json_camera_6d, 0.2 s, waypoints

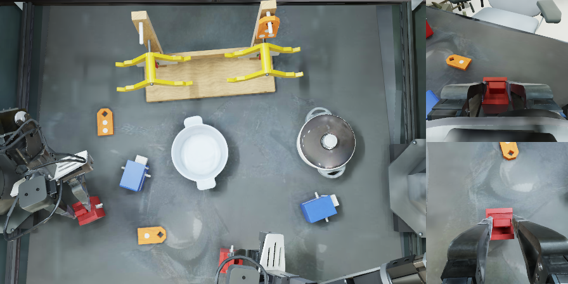R 38 238 752, -66 2 75, 12 -98 13, 24. L -268 136 776, 34 79 50, -91 41 -3, 24. Camera 857, -1 -12 -99
{"right": {"position": [0.038, 0.238, 0.752], "rotation": [-0.746, -0.172, -0.644, 0.118, -0.985, 0.126], "gripper": 0.024}, "left": {"position": [-0.268, 0.136, 0.776], "rotation": [0.231, 0.447, -0.864, -0.911, 0.411, -0.031], "gripper": 0.024}}

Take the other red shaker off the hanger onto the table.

{"right": {"position": [0.036, 0.238, 0.752], "rotation": [-0.743, -0.168, -0.648, 0.118, -0.986, 0.120], "gripper": 0.043}, "left": {"position": [-0.271, 0.139, 0.776], "rotation": [0.233, 0.445, -0.865, -0.914, 0.404, -0.038], "gripper": 0.043}}
